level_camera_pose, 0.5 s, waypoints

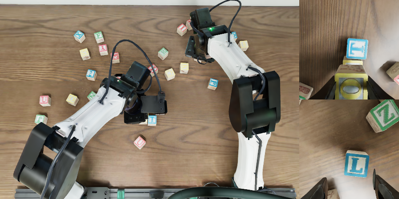R 195 848 481, 7 94 33, 96 2 -28, 48. L -9 830 242, 29 96 2, 5 0 -100, 30. Camera 911, 1 94 33, 100 -2 0
R549712370507594533596502472048 L498707311529596502505500400030

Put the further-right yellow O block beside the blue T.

R552711372513593534591503458048 L500708309532595500501500400023
